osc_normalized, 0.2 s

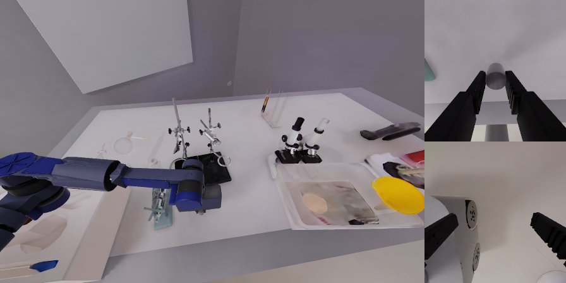R 252 -423 -330, 19 0 -98, -1 -100 0, 82. L 519 51 57, -1 0 -100, 8 -100 0, 21. Base. Camera 327 0 623, 71 1 -71, 0 -100 -1

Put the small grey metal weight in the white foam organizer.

[0.000, 0.000, 0.000, 0.000, 0.000, 0.000, -1.00, 0.005, 0.004, 0.231, 0.000, 0.001, 0.004, 0.77, 0.000, 0.000, 0.000]
